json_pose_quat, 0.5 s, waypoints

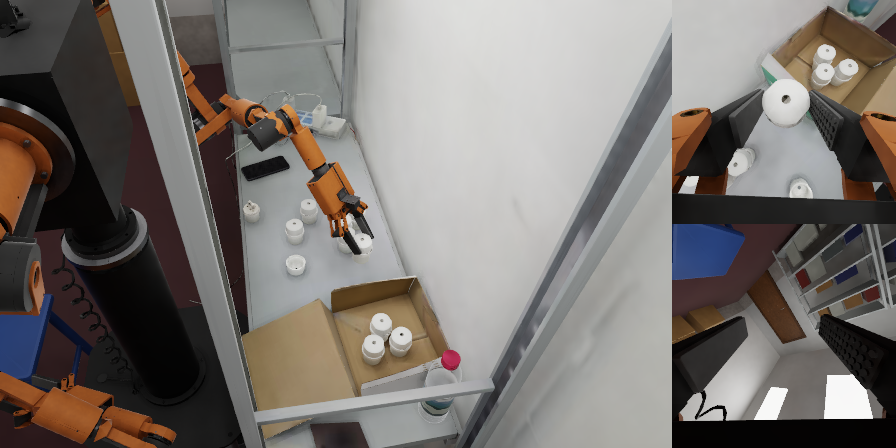R -199 -212 80, -90 44 -5, -40 -76 51, 73. L 534 -32 177, 42 -40 -82, -69 -73 0, 46. Camera 331 -744 1008, 13 68 -72, 98 -18 1
{"right": {"position": [-0.199, -0.212, 0.080], "rotation": [0.026, 0.636, -0.345, -0.690], "gripper": 0.073}, "left": {"position": [0.534, -0.032, 0.177], "rotation": [0.112, 0.886, -0.351, 0.280], "gripper": 0.046}}

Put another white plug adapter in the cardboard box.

{"left": {"position": [0.491, -0.178, 0.173], "rotation": [0.193, 0.740, -0.599, 0.237], "gripper": 0.030}}
